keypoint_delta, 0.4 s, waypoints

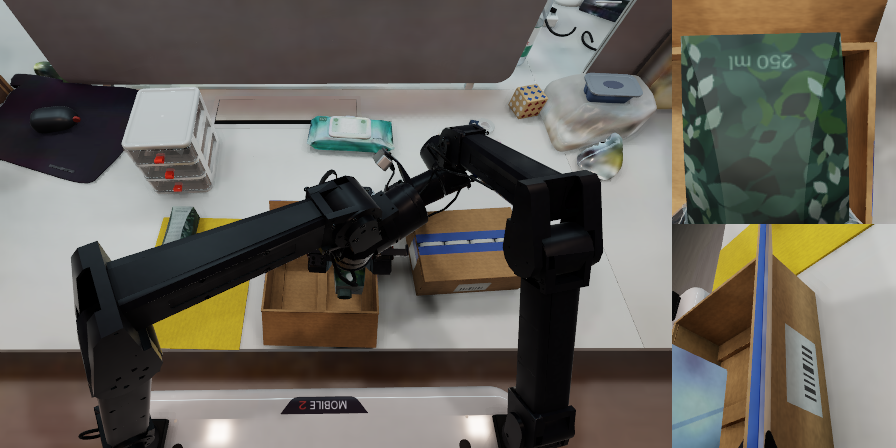R 61 601 366, -90 34 -28, 2 65 76, 4. L 25 572 264, -1 95 30, 100 1 -2, 52. Camera 704, 0 86 50, 100 -1 0

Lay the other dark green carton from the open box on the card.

R500500500500503503500497497 L444498503459499501539500499
